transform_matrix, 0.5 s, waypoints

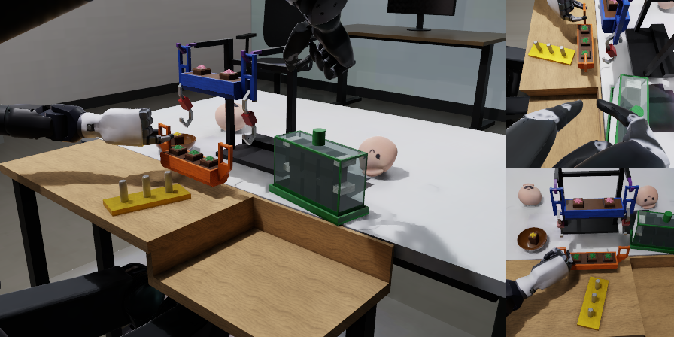R 514 -246 279, 1 70 -71, 100 -1 0, 14, tips -4 99 167, -4 133 183, -15 93 120, -33 96 122, -55 97 119. L 500 111 93, 98 2 -19, 2 -100 -2, 34, tips -1 108 159, 0 164 168, 8 104 106, 27 105 107, 46 109 110. Camera -155 -801 418, 67 66 -34, 70 -72 -1
right matrix: 0.011 1.000 0.008 0.514 0.712 -0.014 0.702 -0.246 0.702 -0.002 -0.712 0.279; gripper: 0.014; thumb: -0.004 0.099 0.167; index: -0.004 0.133 0.183; middle: -0.015 0.093 0.120; ring: -0.033 0.096 0.122; little: -0.055 0.097 0.119
left matrix: 0.191 0.017 0.982 0.500 -0.015 -1.000 0.020 0.111 0.982 -0.018 -0.190 0.093; gripper: 0.034; thumb: -0.001 0.108 0.159; index: 0.000 0.164 0.168; middle: 0.008 0.104 0.106; ring: 0.027 0.105 0.107; little: 0.046 0.109 0.110

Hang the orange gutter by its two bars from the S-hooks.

right matrix: 0.014 1.000 0.001 0.514 0.713 -0.011 0.701 -0.246 0.701 -0.009 -0.713 0.279; gripper: 0.018; thumb: -0.004 0.100 0.166; index: -0.004 0.131 0.182
left matrix: 0.178 0.018 0.984 0.522 0.000 -1.000 0.018 0.107 0.984 -0.004 -0.178 0.112; gripper: 0.000
